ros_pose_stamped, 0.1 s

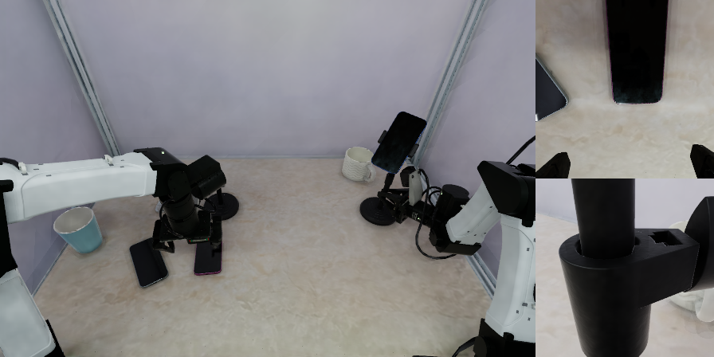R 463 -343 78, 77 63 -12, 63 -78 -1, 16. L 249 176 117, 11 1 -99, 11 -99 1, 91. Camera -161 5 661, 77 0 -64, -1 -100 0
right_pose: {position: {x: 0.4629, y: -0.3432, z: 0.0779}, orientation: {x: -0.706, y: -0.246, z: -0.624, w: 0.226}}
right_gripper: {position: 0.0157}
left_pose: {position: {x: 0.2492, y: 0.1763, z: 0.1168}, orientation: {x: 0.997, y: 0.057, z: 0.058, w: 0.001}}
left_gripper: {position: 0.0910}

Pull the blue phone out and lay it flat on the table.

right_pose: {position: {x: 0.4659, y: -0.3153, z: 0.1460}, orientation: {x: -0.663, y: -0.274, z: -0.663, w: 0.214}}
right_gripper: {position: 0.0000}
left_gripper: {position: 0.0916}
